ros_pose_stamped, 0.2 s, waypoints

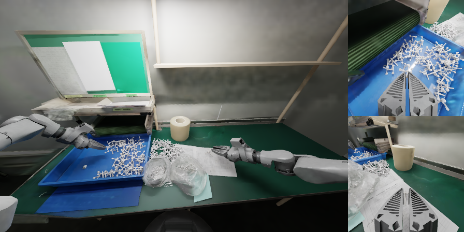R 511 -256 83, 64 54 -55, 65 -76 2, 19. L 518 528 101, 32 -38 -87, -71 -70 5, 7. Base. Camera 53 25 653, 85 0 -53, -1 -100 -1
right_pose: {position: {x: 0.5109, y: -0.2564, z: 0.0825}, orientation: {x: -0.823, y: -0.310, z: -0.450, w: 0.157}}
right_gripper: {position: 0.0188}
left_pose: {position: {x: 0.5182, y: 0.5278, z: 0.1015}, orientation: {x: 0.893, y: -0.367, z: 0.230, w: 0.121}}
left_gripper: {position: 0.0072}
base: {forward: 0.0000, left: 0.0000, turn_left: 0.000}

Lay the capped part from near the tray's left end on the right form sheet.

right_pose: {position: {x: 0.5105, y: -0.2561, z: 0.0824}, orientation: {x: -0.823, y: -0.310, z: -0.450, w: 0.157}}
right_gripper: {position: 0.0190}
left_pose: {position: {x: 0.5191, y: 0.5240, z: 0.1033}, orientation: {x: 0.892, y: -0.369, z: 0.232, w: 0.122}}
left_gripper: {position: 0.0020}
base: {forward: 0.0000, left: 0.0000, turn_left: 0.001}
